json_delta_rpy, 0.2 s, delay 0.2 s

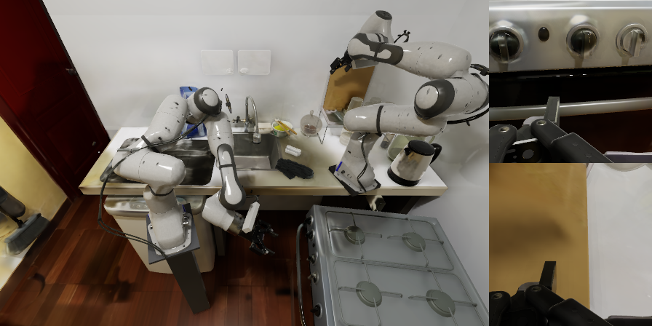R 353 -536 413, 50 -1 -86, 1 100 -1, 89. L -238 74 -19, -54 -73 -42, -81 58 4, 82. Camera -657 363 908, 69 -25 -68, -34 -94 0

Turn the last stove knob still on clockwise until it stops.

{"left": {"position": {"x": 3.9, "y": 0.5, "z": 1.1}, "rotation": {"roll": 0.3, "pitch": 0.2, "yaw": -0.3}, "grip": 1.00}}
